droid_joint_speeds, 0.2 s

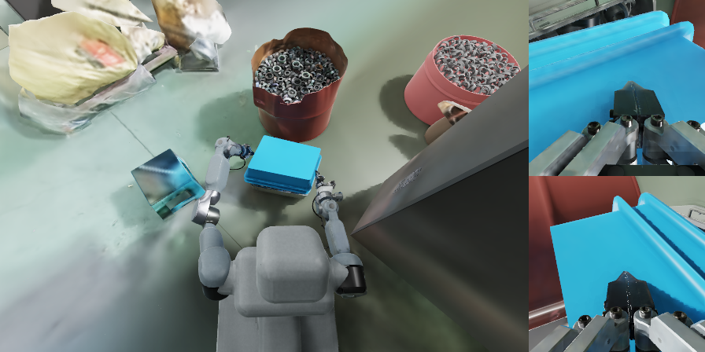R joints -70 71 25 100 110 6 25, 574 -261 272, 90 4 -43, -43 3 -90, 0. L joints 12 -73 0 -48 -140 22 -66, 702 109 272, 30 -48 -82, 80 -35 50, 0. Camera -2 55 1550, 40 0 -92, -2 -100 0

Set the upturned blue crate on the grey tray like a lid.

[0.00, 0.00, 0.00, 0.00, -0.01, 0.04, 0.01, 1.00, 0.00, 0.01, 0.00, 0.02, 0.00, 0.00, 0.00, 1.00]
